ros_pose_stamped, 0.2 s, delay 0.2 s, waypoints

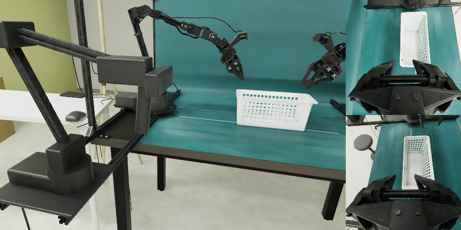R -52 -156 199, -8 70 -71, 100 5 -7, 56. L 47 79 197, 5 -67 -74, -100 -3 -4, 56. Camera -1054 121 398, 91 22 -35, 24 -97 1
right_pose: {position: {x: -0.0515, y: -0.1563, z: 0.1986}, orientation: {x: -0.647, y: -0.659, z: -0.241, w: 0.299}}
right_gripper: {position: 0.0564}
left_pose: {position: {x: 0.0473, y: 0.0795, z: 0.1971}, orientation: {x: 0.665, y: -0.654, z: 0.273, w: 0.236}}
left_gripper: {position: 0.0564}

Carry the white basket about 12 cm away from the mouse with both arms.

right_pose: {position: {x: -0.0608, y: -0.1607, z: 0.1826}, orientation: {x: -0.675, y: -0.680, z: -0.190, w: 0.214}}
left_pose: {position: {x: 0.0618, y: 0.0625, z: 0.1751}, orientation: {x: 0.684, y: -0.679, z: 0.195, w: 0.181}}
